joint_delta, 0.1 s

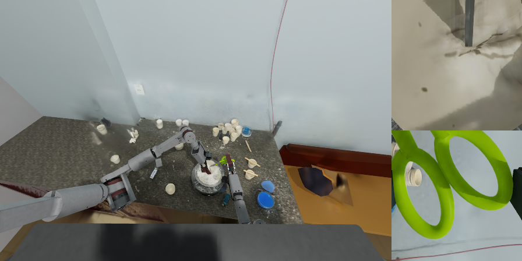R joints 99 -69 -146 -115 -56 62 -30, 484 -170 264, 99 2 -12, 11 22 97, 66. L joints -120 -100 148 -82 -38 85 33, 495 -81 163, -11 -43 -90, -99 13 6, 69. Torso joints 612. Base. Camera 115 1 878, 69 0 -73, 0 -100 0

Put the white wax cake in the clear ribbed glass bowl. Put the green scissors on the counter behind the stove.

R492484509510491488492459 L500500500500500500500458
